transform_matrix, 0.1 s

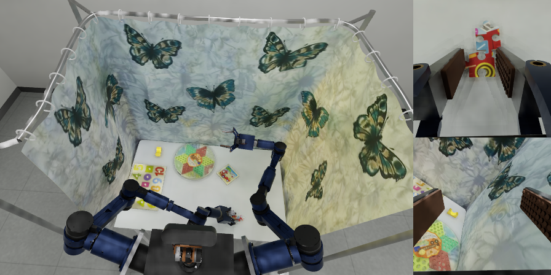R 586 -105 325, 11 99 -1, 75 -7 66, 75. L 241 -211 20, 17 -56 -81, -96 -27 -1, 33. Camera -146 -44 1390, 57 2 -82, 6 -100 2
right matrix: -0.654 0.748 0.112 0.586 0.085 -0.074 0.994 -0.105 0.752 0.659 -0.015 0.325; gripper: 0.075
left matrix: 0.211 -0.963 0.168 0.241 -0.781 -0.269 -0.564 -0.211 0.588 -0.012 -0.809 0.020; gripper: 0.033

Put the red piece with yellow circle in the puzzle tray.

right matrix: -0.651 0.751 0.109 0.584 0.083 -0.072 0.994 -0.102 0.754 0.656 -0.015 0.324
left matrix: 0.213 -0.963 0.167 0.241 -0.781 -0.270 -0.563 -0.211 0.587 -0.011 -0.809 0.020; gripper: 0.027
